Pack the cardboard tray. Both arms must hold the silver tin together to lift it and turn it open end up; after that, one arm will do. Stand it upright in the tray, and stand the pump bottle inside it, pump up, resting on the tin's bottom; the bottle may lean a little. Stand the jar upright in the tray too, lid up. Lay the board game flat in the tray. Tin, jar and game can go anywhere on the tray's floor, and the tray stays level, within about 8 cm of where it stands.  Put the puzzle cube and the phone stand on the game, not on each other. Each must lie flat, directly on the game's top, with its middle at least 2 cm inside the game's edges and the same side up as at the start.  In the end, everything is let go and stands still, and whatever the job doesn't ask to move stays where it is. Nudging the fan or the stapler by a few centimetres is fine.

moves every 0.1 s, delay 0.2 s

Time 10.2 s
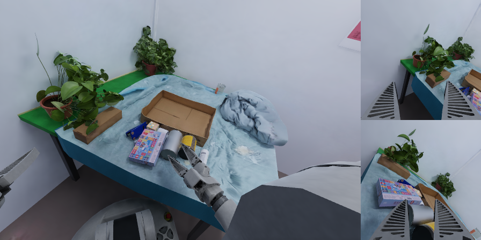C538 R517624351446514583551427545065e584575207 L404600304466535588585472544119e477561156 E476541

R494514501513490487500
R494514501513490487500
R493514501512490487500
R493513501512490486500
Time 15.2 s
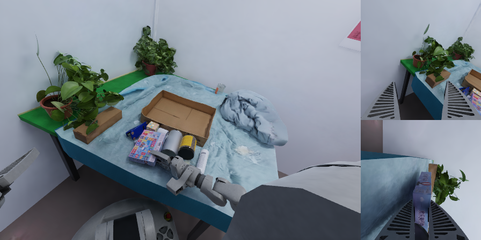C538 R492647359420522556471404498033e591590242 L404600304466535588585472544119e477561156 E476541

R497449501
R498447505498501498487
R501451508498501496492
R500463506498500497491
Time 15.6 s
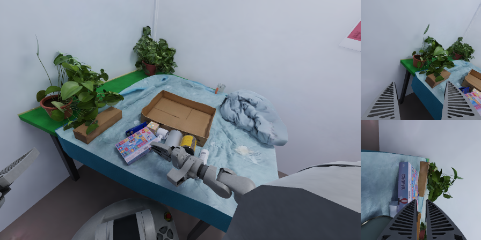C538 R492628362422524557470405499013e595587241 L404600304466535588585472544119e477561156 E476541

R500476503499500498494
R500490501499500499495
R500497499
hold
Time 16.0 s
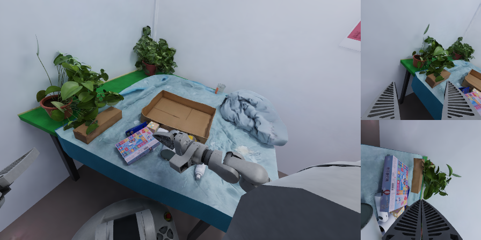C538 R492617364423527557467406501000e598585242 L404600304466535588585472544119e477561156 E476541

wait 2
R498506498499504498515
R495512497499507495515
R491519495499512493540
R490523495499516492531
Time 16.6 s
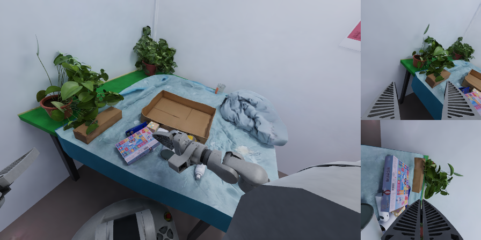C538 R490621363428532562462408505019e594586237 L404600304466535588585472544119e477561156 E476541

R491522494499518493540
R493522495500519494529
R498519493505518501522
R503517490508516507510
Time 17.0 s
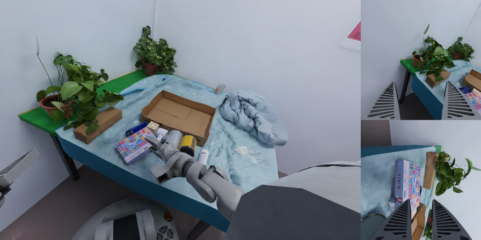C538 R486631359446540574454412514065e583588226 L404600304466535588585472544119e477561156 E476541

R505516490504510505500
R505516494503504503500
R503514497505500503500
R503518495505499503500
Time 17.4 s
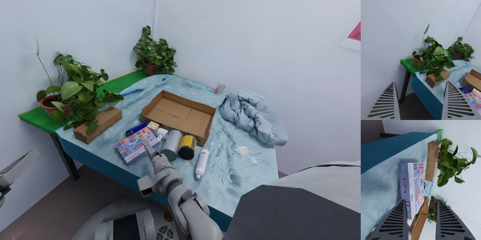C538 R487635357455529585463408511074e573587217 L404600304466535588585472544119e477561156 E476541

R502515496504500503500
R502511498503500502500
R501508499
R501506499502500502500
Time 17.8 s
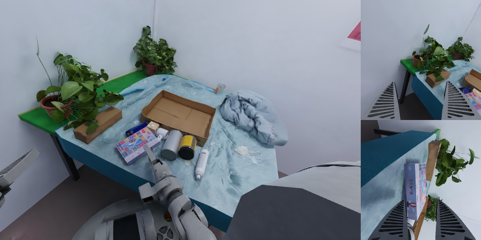C538 R488641355453522586466406505074e572587216 L404600304466535588585472544119e477561156 E476541

R501505500
R501506500502500501500
R500505500
R500505500501500501500
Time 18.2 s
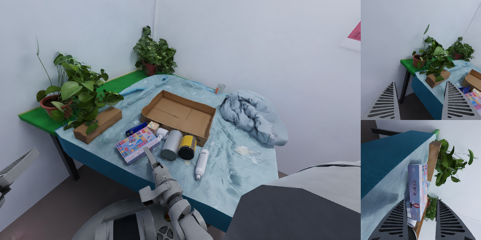C538 R488643355453519586467405503074e571588217 L404600304466535588585472544119e477561156 E476541

hold
hold
hold
hold
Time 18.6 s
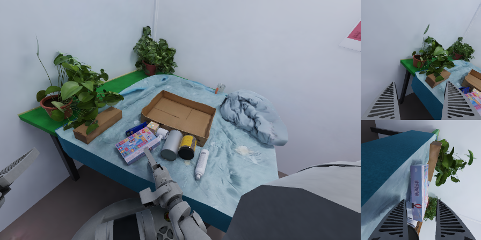C538 R488644355452518586468405502074e570589218 L404600304466535588585472544119e477561156 E476541

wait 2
R495500508
R490501516
R487502522
R485504523
R486504520
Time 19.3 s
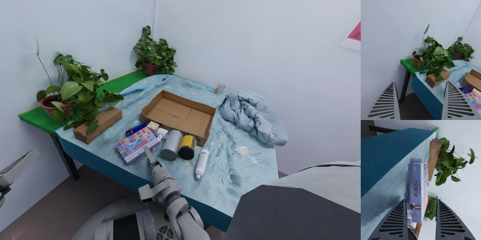C538 R485645361453518586468405502074e567592222 L404600304466535588585472544119e477561156 E476541

R487503517
R490502513
R491502511
R493502507
